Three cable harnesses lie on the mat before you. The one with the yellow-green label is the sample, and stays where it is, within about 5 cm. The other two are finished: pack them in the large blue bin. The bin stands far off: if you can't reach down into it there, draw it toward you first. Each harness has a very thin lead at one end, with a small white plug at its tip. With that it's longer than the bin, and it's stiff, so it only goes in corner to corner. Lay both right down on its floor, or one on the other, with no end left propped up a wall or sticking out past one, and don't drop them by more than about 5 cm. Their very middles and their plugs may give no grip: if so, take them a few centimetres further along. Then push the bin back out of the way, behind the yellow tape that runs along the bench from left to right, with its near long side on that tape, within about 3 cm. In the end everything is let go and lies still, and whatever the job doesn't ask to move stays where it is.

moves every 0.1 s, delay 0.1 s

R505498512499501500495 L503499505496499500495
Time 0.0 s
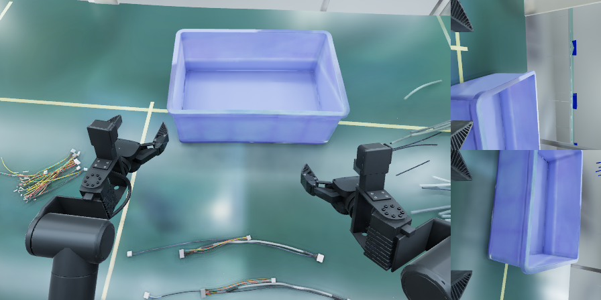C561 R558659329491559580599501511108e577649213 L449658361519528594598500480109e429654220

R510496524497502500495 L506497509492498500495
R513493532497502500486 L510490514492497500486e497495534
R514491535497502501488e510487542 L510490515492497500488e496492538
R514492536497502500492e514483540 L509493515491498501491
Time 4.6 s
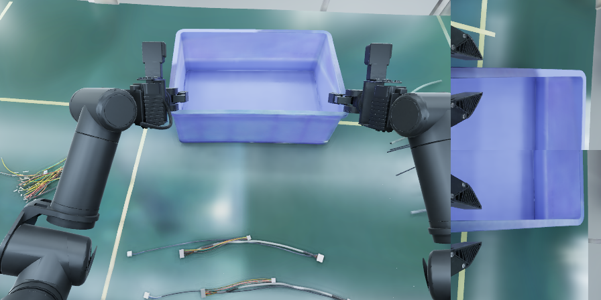C561 R582672384500574567600502498045e586617262 L461671386503574567600498498046e430627271

R498506504 L500506503
R499504502 L500504502
R499502501500500500460 L500502501500500500460
R499501500500500500460 L500500500500500500460
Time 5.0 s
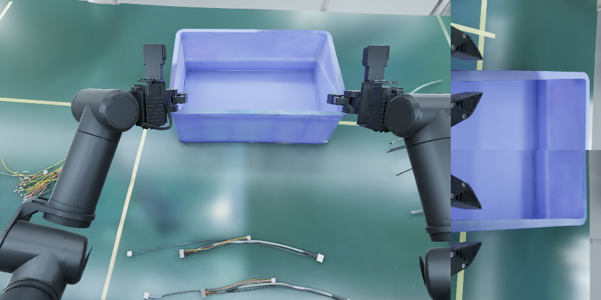C561 R582673385500574567600502497035e585617262 L461673387503575567600498498036e429626271

R498500500500499501465 L500500500500500500465
R498500500500499501485 L500500500500500500485
R503500500 L503500500
R502500500 L503500500
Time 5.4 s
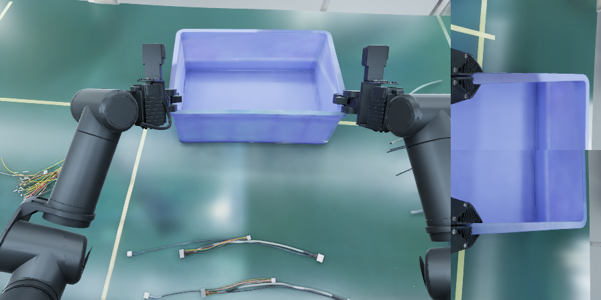C561 R580673385498574567600504499004e585617262 L460673387502575567600498498005e429626272

R502500500 L503500500
R502500500 L503500500
R502500500 L503500500
R502500500 L503500500
L503500499
L503500499
L503500500e497498501
L502500500e497498501
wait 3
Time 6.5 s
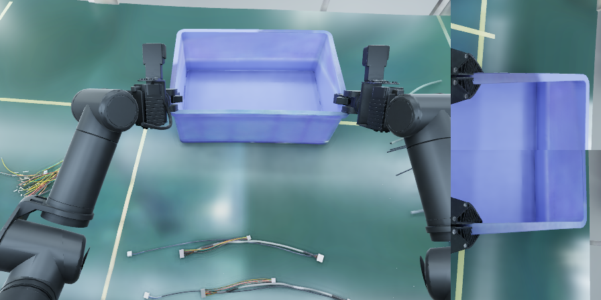C561 R581673385499574567600503498004e585617262 L461673387503575567600498498005e428626272

R500494500 L501494500
R500488500 L501488499
R495484493 L496484493
R489481488 L490481489
R481485482 L482485481
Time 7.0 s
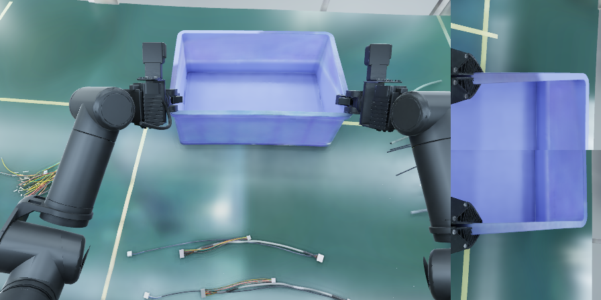C561 R581671382500576565600502498005e586617261 L461670384503576565600498497005e427626271

R477490476 L479490475e474513480
R480494478 L481494478e474509482
R481495478 L482495478
R479494474 L480495474
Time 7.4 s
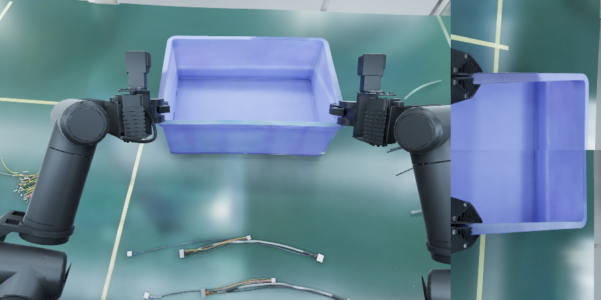C561 R574669371500575566600502498005e587626253 L454668373503575566600498497005e419632263

R477495472 L478496471
R484496483 L485496482
R484495483 L485496482
R480493476 L481494476e475503478
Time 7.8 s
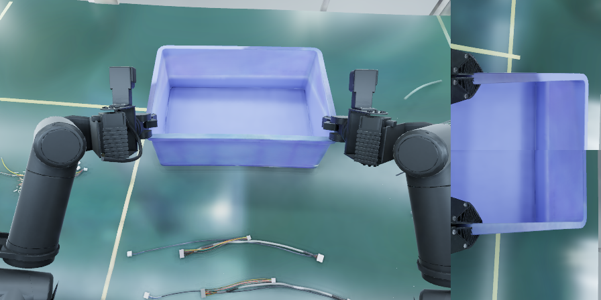C561 R568669361500575566600502498005e586632247 L448668364503575566600498497005e412636255

R476495471e501513480 L477496471e471502474
R484496482e508504487 L485497482
R485497482 L486497481
R481495476 L481495475
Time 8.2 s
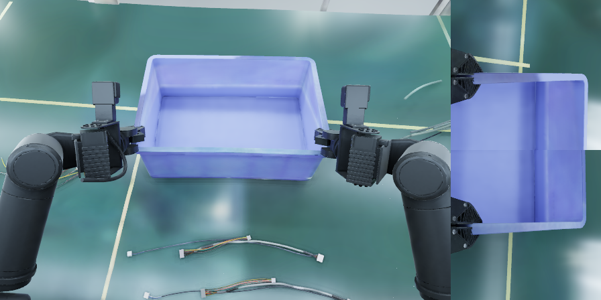C561 R562669352500575566600502498005e586636241 L442668355503575566600498497005e405637247

R477496471 L477496471
R484496482 L485496481e479495481
R485496482e505503488 L486496482e479493481
R484495479501501501496e507503487 L485495480
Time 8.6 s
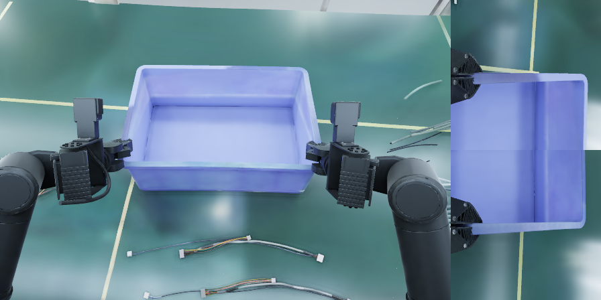C561 R555668342500575566600502498005e584641234 L435668345504575566600497498005e397637237

R484497479 L484497479
R487497485 L488497485
R489497489 L490497489
R490498490 L491498490
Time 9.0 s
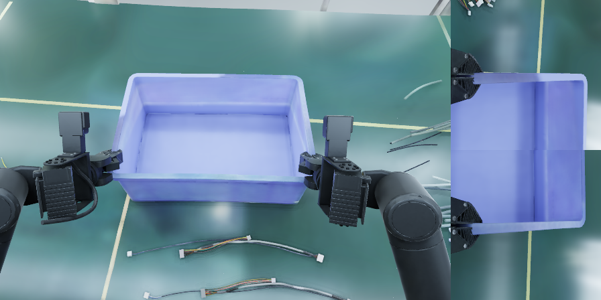C561 R550669335500575566600502497005e585642230 L430668337503575566600498498005e393636230

R491498491 L492498491
R493498494 L493498494
R495499498 L495499498
R496501501 L497501501
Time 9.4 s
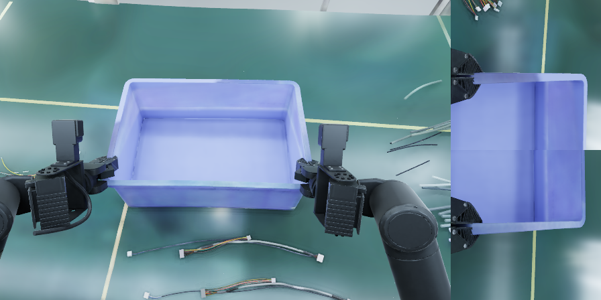C561 R548670332500575566600502497005e584643227 L428670334504575566600497498005e391636226

R497501501 L498501502
R498502501 L498502501
R498503501 L498503501
R498500501
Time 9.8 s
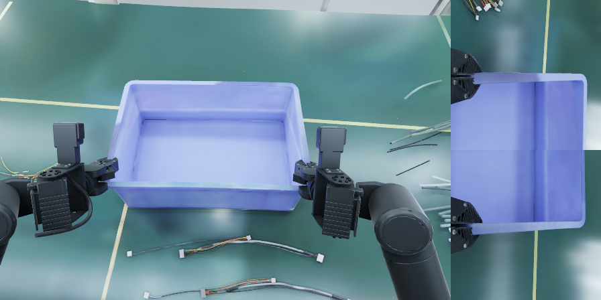C561 R548672332500575566600502498005e584644226 L428671335503575566600498498005e391636225

R498499501
R499498501
R499498501
R498498501
R498498501
R499498501
hold
R499498500500500500540 L500499500500500501540
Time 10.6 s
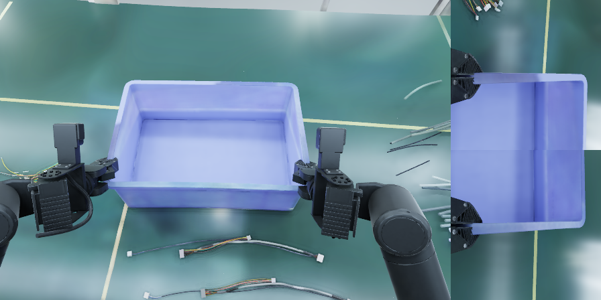C561 R548672332500575566600502498005e584644226 L428671335503575566600498498005e391636225

R499499500500500500540 L500499500500500501540
R497500499500499501538 L501501500500501500539
R496501498500499501519 L501503499499501499521
R498502498500499500508 L500503499499500500509
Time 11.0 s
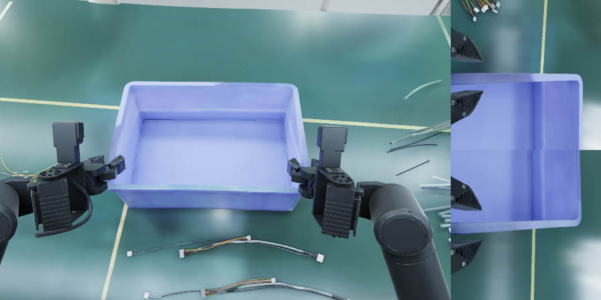C561 R548671333500574567600503497047e584644226 L428670335503574567600498497048e391636225

R499502499 L500502499
R499502499
hold
hold
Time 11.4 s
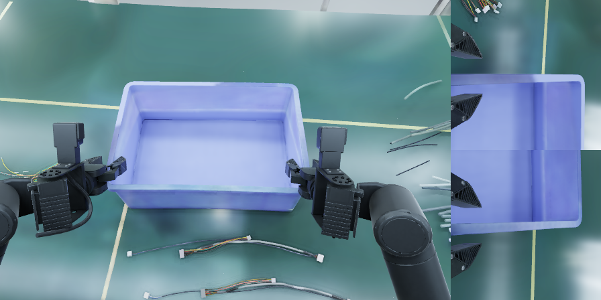C561 R548671332500574567600503497049e584644226 L428671335502575567600499498050e391636225

hold
hold
R500489494 L500489494
R500479488501500499500 L500478487502500501500
R504466481503500499500 L500465478504500502500
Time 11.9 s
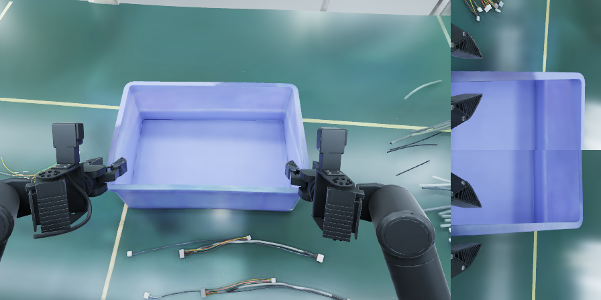C561 R548669330500574567600502498049e585644225 L428668333503575567600498498050e391636225

R507460475504499499500 L503461469503500502500
R516470478501493498500 L506472472500508503500
R521484482498487497500e553465494 L510486477497516502500
R529493486496485496500e558456492 L509495479496517503500
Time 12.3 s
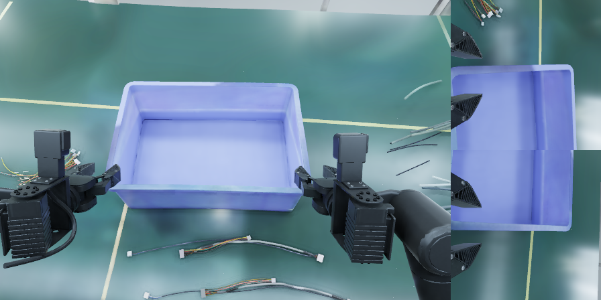C561 R551656320493574567600501509049e594638222 L432656321510574566599500485050e384630221

R532498486495484495500 L510499479496517503500e476472497
R532500488495485495500 L513501478496518502500e476469497
R531499488496485496500e527470490 L512501478496518503500
R531499489496485497500e522474490 L515504480495518503500
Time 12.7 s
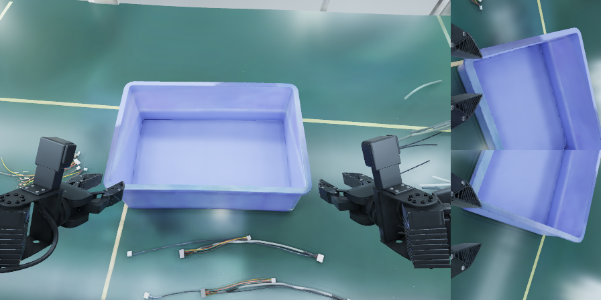C561 R561656314480579558594499534049e610625219 L438656311524579556591501459050e377621222

R533499487496485495500 L516503484496518503500e488478510
R529498487495484496500 L521506485496518503500e488476512
R528497486495484497500e534439474 L525509484497518503500
R527499486495484496500e534431472 L530512486498516503500
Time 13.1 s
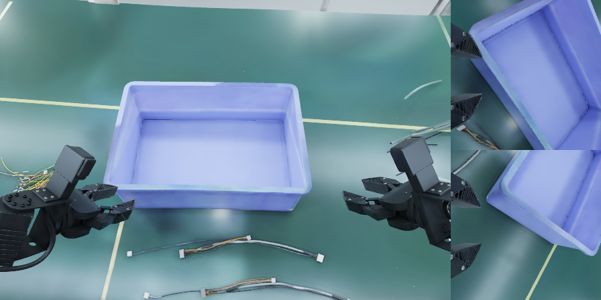C561 R571655309471583548585498553049e618613213 L446659304535583543577501437050e374615227

R526503484495485495500e522444478 L533512491499514502500e500492521
R521505485495488496500 L533513492499513502500e501492523
R519505487495489497500 L530515493499513503500
R518504489496489497500 L533516495499513502500
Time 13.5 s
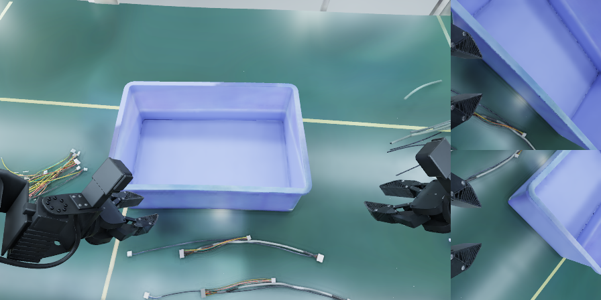C561 R580655304467587537571498570049e625596205 L459665300539585535564502423050e376615235

R519503489496490498500 L534516497499513502500e516507528
R518503489496490498500 L534516497499513502500e514501529
R519503490496490498500 L532516497499513503500
R519502490496489498500 L533516496499513502500
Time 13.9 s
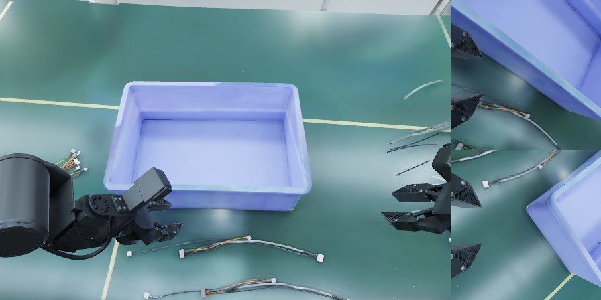C561 R587656299464590526559500581049e625592202 L473672298542587526548503412050e384618246

R513502495498494499500 L533516497499512502500
R505501499 L532516496499512503500e516494529
L532516496499513502500e515488531
L530516498499513503500
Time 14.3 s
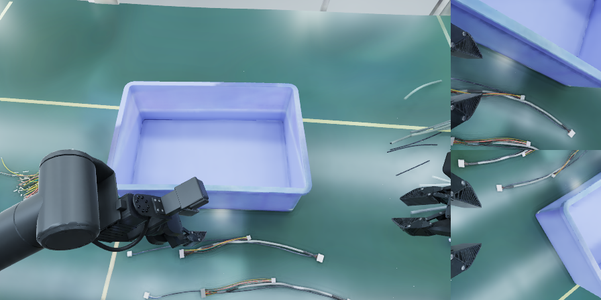C561 R590656298464590522554501584049e625592201 L485678297543589518534502406050e391619255

L531517497499513503500
L530515497499512502500
L518510498499507502500
L514508499500506501500e510489516
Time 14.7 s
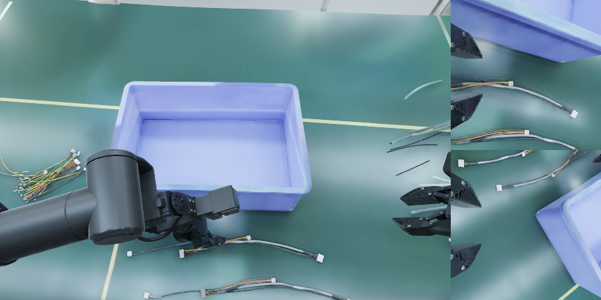C561 R590656298464590523554501584049e625592201 L497685295542590508516501401050e400617265

L514508500500506501500e510487516
L512508499500506502500
L512506500500505501500
L510505500500503501500
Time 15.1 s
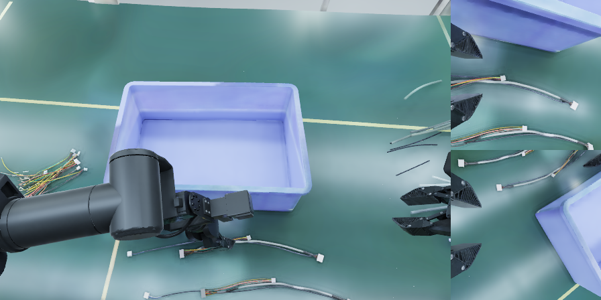C561 R590656298464590523554501584049e625592200 L502688294541591505509501400050e404614270

L508504500500502501500
L507504500500503500500e505493507
L506504500e504491507
L505503501500502501500
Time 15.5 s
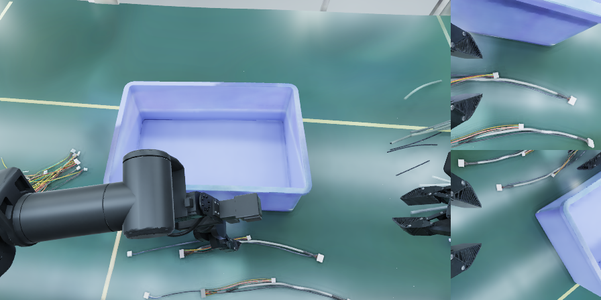C561 R590656298464590523554501584049e625592200 L505690294541591503505501400050e407613273

L506503500500503501500
L504501501
hold
hold
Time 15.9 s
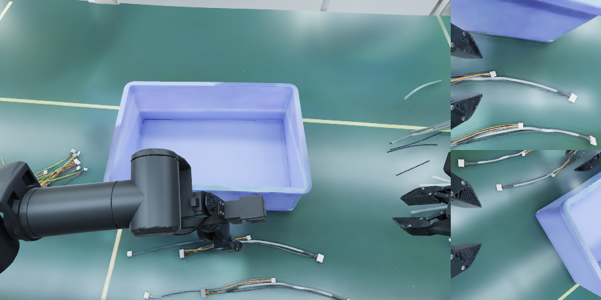C561 R590656298464590523554501584049e625592200 L507690294540592502502501400050e409612274

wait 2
L501509501
L501518501
L499524498498499500500
L499524497
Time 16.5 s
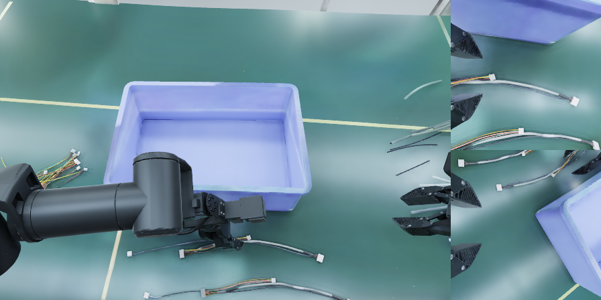C561 R590656298464590523554501584049e625592200 L507695295541591502502501400050e409613274

L500521498
L501516497
L500512498
L500510498
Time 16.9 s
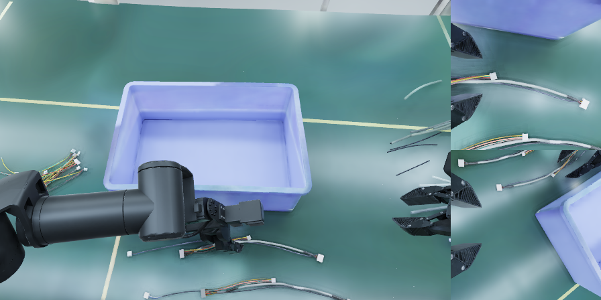C561 R590656298464590523554501584049e625592200 L507702295541591502503500400050e410615273

L500509498
L500508498
L500508499
L500508499
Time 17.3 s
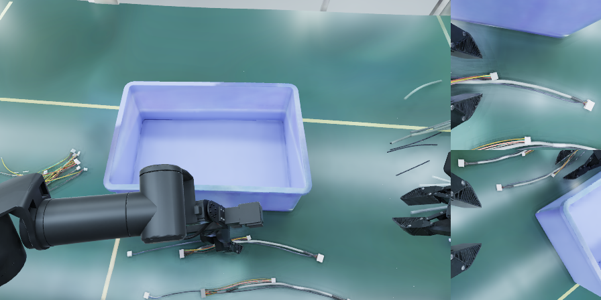C561 R590656298464590523554501584049e625592200 L507705295541591502503500400050e411617272

L500507498
L500505498500500500460
L501502498500500500460
L500501499500500500460
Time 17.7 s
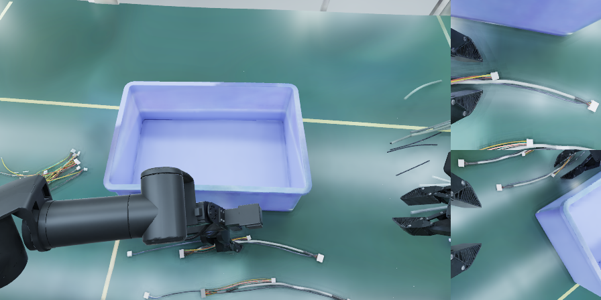C561 R590656298464590523554501584049e625592200 L507707294541591502503500400022e411617272

L500501499500500500479
L500501499499500500490
L500501499499500500490
L500500499500500500490
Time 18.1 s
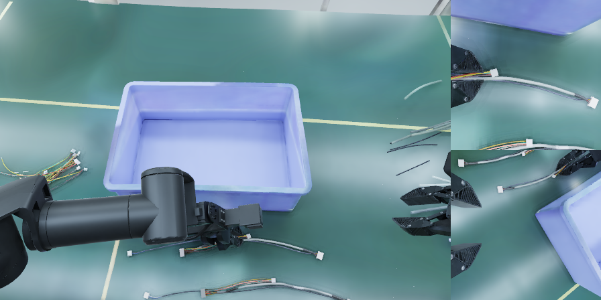C561 R590656298464590523554501584049e625592200 L507707294541591501503500400011e411617272

hold
hold
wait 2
L500488499
L500476499
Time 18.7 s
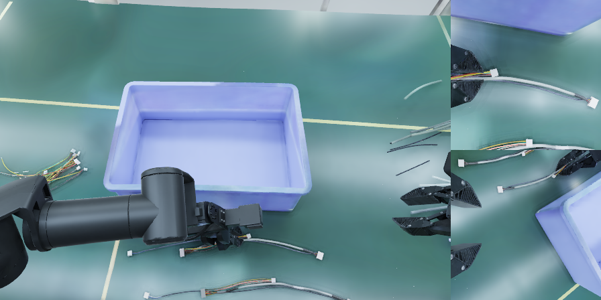C561 R590656298464590523554501584049e625592200 L507706293540592500503499400011e411616272

L501458504
L501446506
L502441507
L501442507
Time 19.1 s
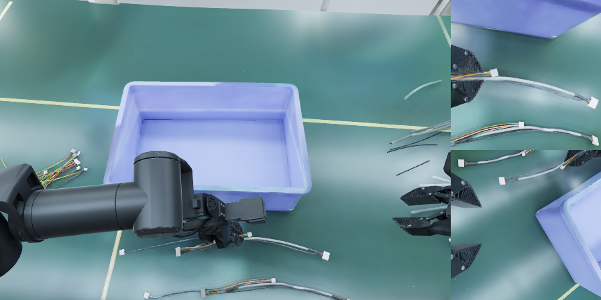C561 R590656298464590523554501584049e625592200 L507688292540592500503498400011e410611275

L501443509
L501442510
L499445520
L497449530e496454513
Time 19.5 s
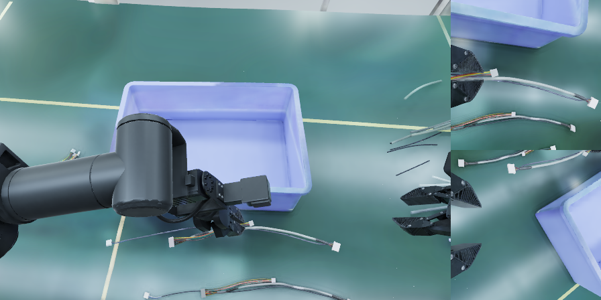C561 R590656298464590523554501584049e625592200 L507669294540592500503498400011e410604278

L493464537502495500490e496458509
L490477541502492501490
L490486535501492500490
L492490536501492500490
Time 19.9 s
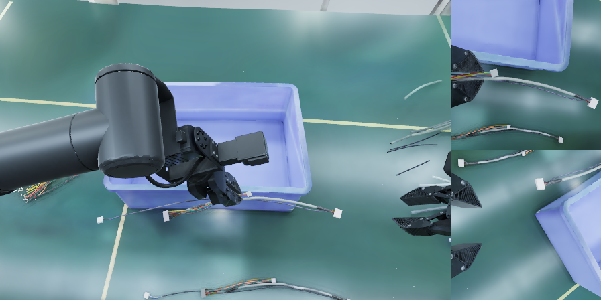C561 R590656298464590523554501584049e625592200 L504656307540592503509499400011e409591281

L492494537500491500490e501482503
L492497537500491500490e502481503
L490499539501492500490
L491500538501492500490
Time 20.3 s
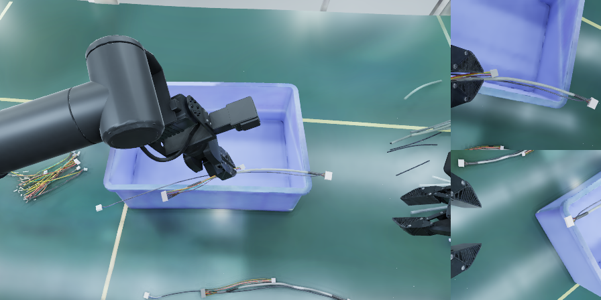C561 R590656298464590523554501584049e625592200 L501655324540591508522499402011e411586283

L491501536500492500490
L492500536500492500490
L491500537501491500490
L492500537501492500491
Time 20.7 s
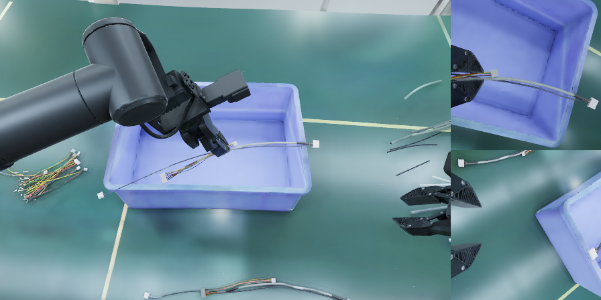C561 R590656298464590523554501584049e625592200 L497656338538592513534499406011e414584284

L492501537500492500490e514492506
L492500537500492500491
L491500534500492500490
L494499522501495500491
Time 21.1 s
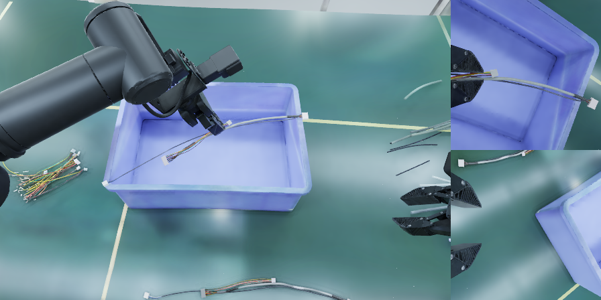C561 R590656298464590523554501584049e625592200 L494657353537592517544499410011e420583286

L496499518501496500491
L497499519500496500490
L496499518500496500490
L497498515501497500490
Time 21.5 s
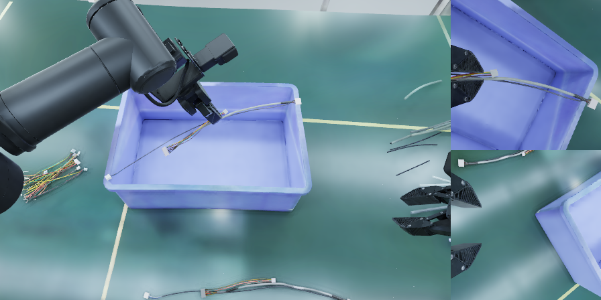C561 R590656298464590523554501584049e625592200 L493657358536592518548499412011e423582287

L497498512501497500490
L499498510
L499498510
L499498509500498500491
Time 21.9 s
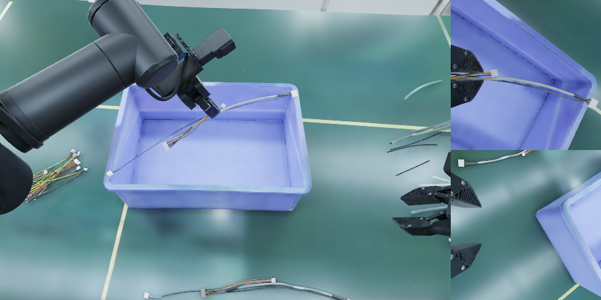C561 R590656298464590523554501584049e625592200 L492657363535592520551499414011e427582287

L498498509
L498498508
L498498506
L500498503
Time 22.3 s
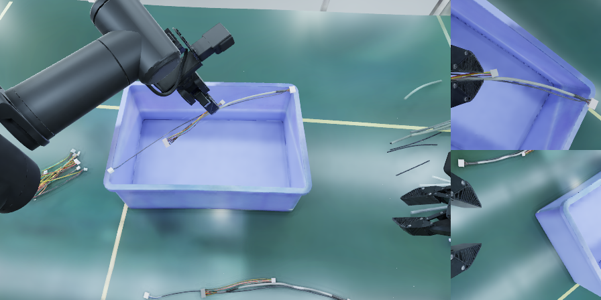C561 R590656298464590523554501584049e625592200 L491658365534592520552499415011e429582288

L501497502
L501497502
L500497502
L500497502
L500498501
hold
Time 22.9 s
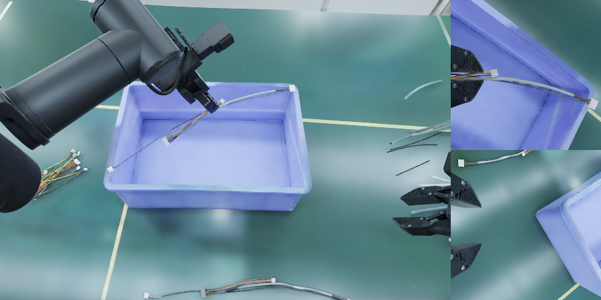C561 R590656298464590523554501584049e625592200 L491657366534592520552499415011e429582288

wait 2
R491506494500498498500 L499508501501498500490
R482512488499496497500 L498516502501497499490
R474517483498495497500 L499528498
R472518482498494497500 L499534498
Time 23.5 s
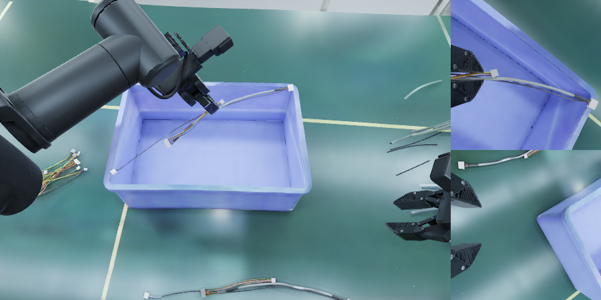C561 R585660295466592521552500586049e625591201 L491662367535591522554500416011e429585288

R471518481498494497500 L499535498
R472518481498494496500 L499535498
R472518481498493496500 L500535498
R472517482498493496500 L499536498
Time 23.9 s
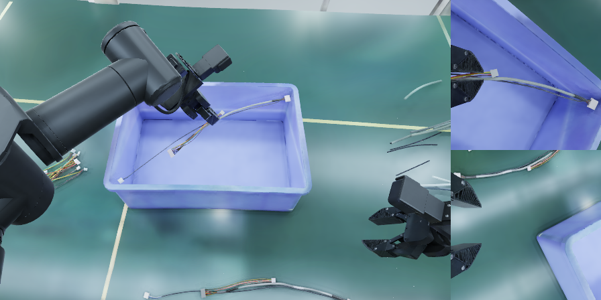C561 R573668288469594516544499590049e626588205 L491675367535591522554500416011e430592287

R473517482498494496500 L499536498
R473517483499494496500 L499536497
R474517483498493496500 L499536497
R475517481498493495500 L500534497
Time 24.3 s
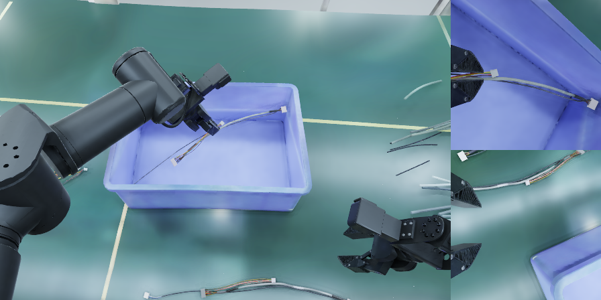C561 R561675282472595512537499593049e625578217 L491689367535591523554500416011e434598286

R477519481498494495500 L500532497
R475519479497493496500 L499531497
R474519479497493495500 L499526497
R474519480498493495500 L499521497
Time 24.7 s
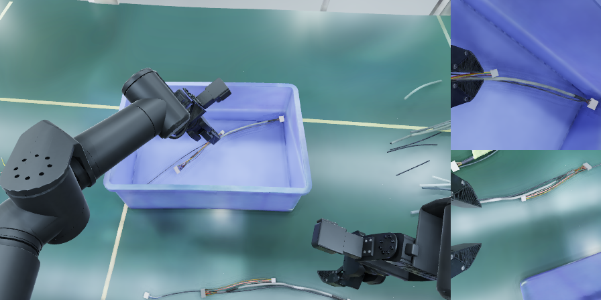C561 R551682275478597508530499595049e619567236 L491700367535591522554500416011e439604284

R476518482498494496500 L500517498
R484512487498496498500 L499512498
R487509490498496499500 L499506498
R488509491499497498500 L499502499
